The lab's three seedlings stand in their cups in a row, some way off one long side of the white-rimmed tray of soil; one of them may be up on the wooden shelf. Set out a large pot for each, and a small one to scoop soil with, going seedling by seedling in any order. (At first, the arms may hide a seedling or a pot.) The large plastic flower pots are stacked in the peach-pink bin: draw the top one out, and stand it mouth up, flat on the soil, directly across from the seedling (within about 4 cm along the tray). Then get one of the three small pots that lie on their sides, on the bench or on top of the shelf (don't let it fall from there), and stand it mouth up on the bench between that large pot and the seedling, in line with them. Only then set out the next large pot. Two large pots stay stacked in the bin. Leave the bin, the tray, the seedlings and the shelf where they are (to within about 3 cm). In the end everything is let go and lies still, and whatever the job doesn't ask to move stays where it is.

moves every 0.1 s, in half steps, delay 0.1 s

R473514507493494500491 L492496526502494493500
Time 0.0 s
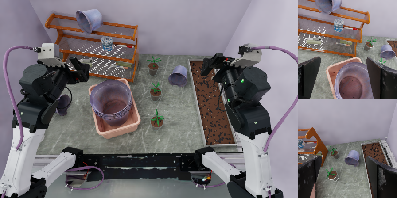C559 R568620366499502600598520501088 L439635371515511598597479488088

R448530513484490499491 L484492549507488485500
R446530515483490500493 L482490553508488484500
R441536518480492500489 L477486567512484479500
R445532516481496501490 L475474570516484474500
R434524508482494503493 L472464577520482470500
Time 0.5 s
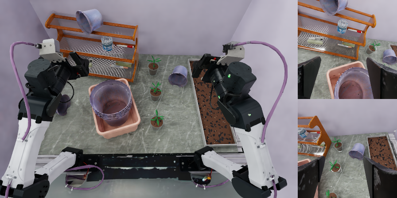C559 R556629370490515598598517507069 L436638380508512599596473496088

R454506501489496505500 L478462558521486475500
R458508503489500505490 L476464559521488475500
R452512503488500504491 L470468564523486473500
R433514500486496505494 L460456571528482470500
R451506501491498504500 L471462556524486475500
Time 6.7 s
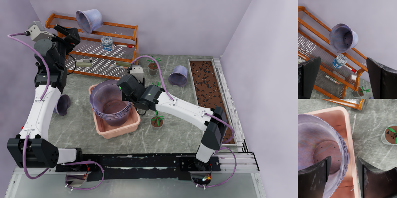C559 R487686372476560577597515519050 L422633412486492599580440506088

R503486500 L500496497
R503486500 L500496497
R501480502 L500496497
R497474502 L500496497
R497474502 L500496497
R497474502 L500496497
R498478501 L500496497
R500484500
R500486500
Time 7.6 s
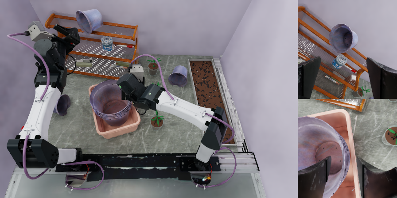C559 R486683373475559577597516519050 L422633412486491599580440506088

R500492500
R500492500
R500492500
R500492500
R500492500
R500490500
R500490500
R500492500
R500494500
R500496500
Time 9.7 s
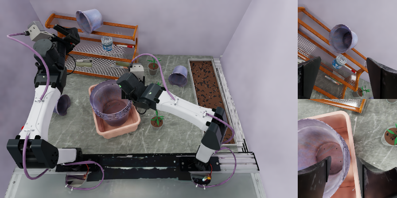C559 R487682373475558578597516518050 L422633412486491599580440506088

R499506498500500500476
R499506498500500500460
R500506500500500500473
R500506500500500500483
R498508501
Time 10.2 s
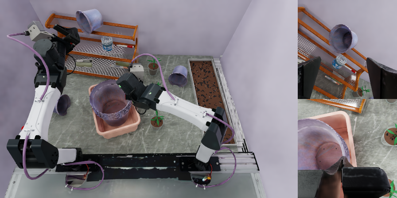C559 R487682373476558578597516518000 L422633412486491599580440506088

R498508501
R498508501
R499488498
R500470500
R502438499501500502500
R505416496502500503500
R514408492502500503500
R521408487502500503500
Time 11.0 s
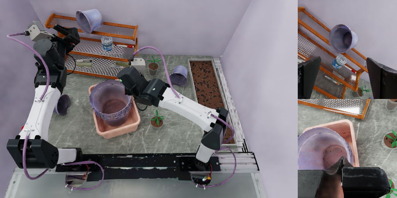C559 R486666373472553580596522519000 L422633412486491599580440506088

R529412482502498503500
R532410479504498505500
R532418479504498505500
R532420479505500506500
R524452485
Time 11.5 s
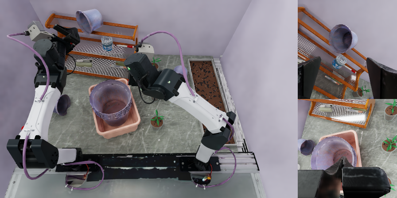C559 R491645370467546583593530520000 L422633412486491599580440506088

R514486492
R506512495497498492500
R502516496497498492500
R500512497496498495500
R499510498
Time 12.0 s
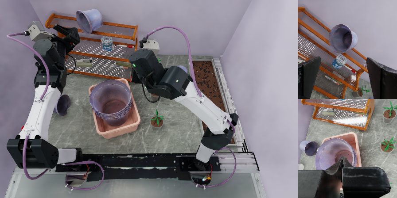C559 R493642369468545583593530520000 L422633412486491599580440506088

R497510500
R497508500
R496508501
R496508501
R496508501
R496508501
R496508501
R496508501
R496508501
R496508501
R496506501
R497506500
R497506500
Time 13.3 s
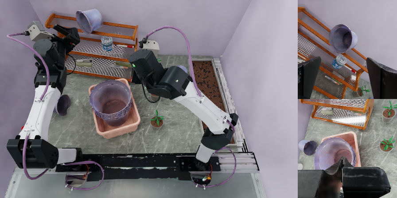C559 R493643369468546583594529520000 L422633412486491599580440506088

hold
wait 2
R491528501496498495514
R485556503493498490513
R479584505491500484524
R475596506490500483512
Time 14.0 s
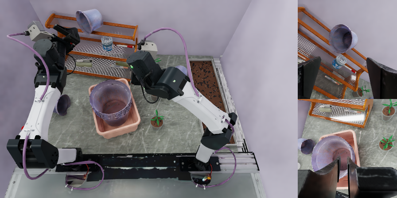C559 R492649369470550581595525519016 L422633412486491599580440506088

R473586507493500488509
R471586508493500490513
R473586510495500494513
R474580509496500495509
R477576509499500498513
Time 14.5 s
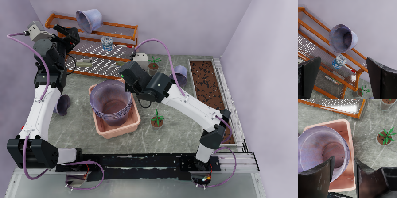C559 R489667370476558578597515518037 L422633412486491599580440506088

R480564510500500503513
R483554510502500506509
R486530508503500508500
R489516508504500509500
R491508509505500511500
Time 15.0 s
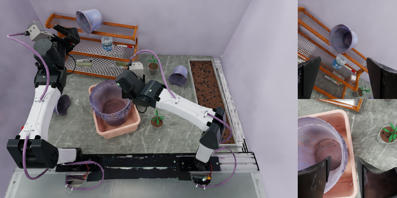C559 R487679371477560577597513519050 L422633412486491599580440506088

R495512506504500509500
R499512506503500508500
R501498504505500506500
R501494504506502508500
R501496504505502506500
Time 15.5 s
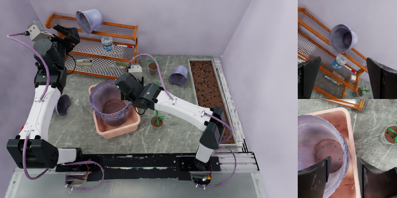C559 R486683372476560577597514519050 L422633412486491599580440506088

R504502505505502506500
R506500505504502505500
R505498504504502505500
R505488504504502505500
R504488502505500506500
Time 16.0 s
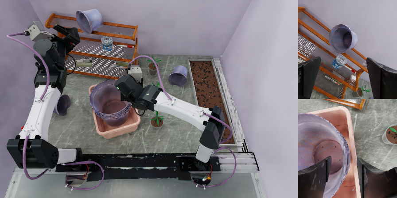C559 R485685372476560577597514519050 L422633412486491599580440506088

R507488502504500505500
R506488501504500505500
R507486500
R507486500
R507486500
R507486500
R507486500
R507486500
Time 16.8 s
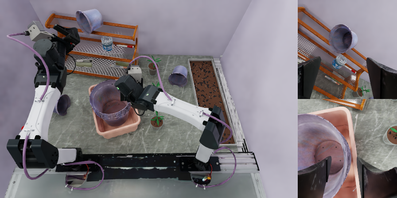C559 R485686372476559577597515519050 L422633412486491599580440506088

R507486500
R503488500
R501492502
hold
hold
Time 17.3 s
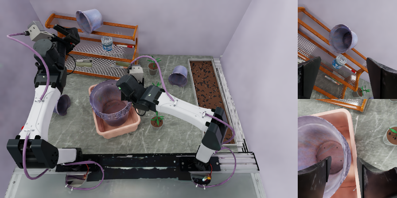C559 R486684372474558577597517519050 L422633412486491599580440506088

hold
R502500506500500500476
R501500512500500500476
R501500512500500500460
R501500509500500500473
R498500504500500500484
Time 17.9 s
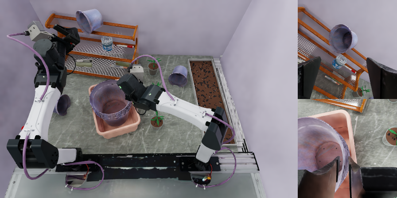C559 R486684373474558577597517519003 L422633412486491599580440506088

hold
R500502503
hold
R500482503
R500464503
R504430502503502500498
R506404501504502502498
